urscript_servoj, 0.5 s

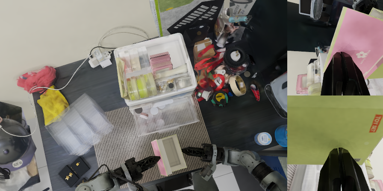R joints -3 -48 25 -2 -80 -38 -42, 172 -64 132, 37 93 0, 0 0 100, 0. L joints -13 88 -17 -35 8 -38 -10, 171 32 249, 16 -95 -26, -26 22 -94, 0. Camera 196 25 1006, 22 -1 -97, -26 -96 -5
servoj([-0.0499, -0.8332, 0.4317, -0.0318, -1.3891, -0.6603, -0.7267]) # right
rq_move(255) # right
servoj([-0.2314, 1.5369, -0.2988, -0.6116, 0.1367, -0.6640, -0.1796]) # left
rq_move(255) # left

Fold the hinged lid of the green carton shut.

servoj([-0.6426, 1.2911, -0.6026, -0.5314, -0.0291, -0.5621, -0.6179]) # left
